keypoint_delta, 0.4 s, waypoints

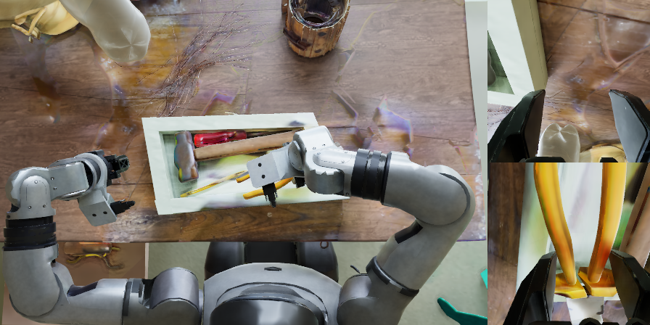R 46 739 78, -9 99 -6, -30 3 95, 40. L -292 726 85, -1 97 23, -98 3 -18, 49. Camera 858, -6 99 12, 100 6 0

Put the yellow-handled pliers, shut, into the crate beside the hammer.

R478498500483502544510498469 L500500500495500500504500501
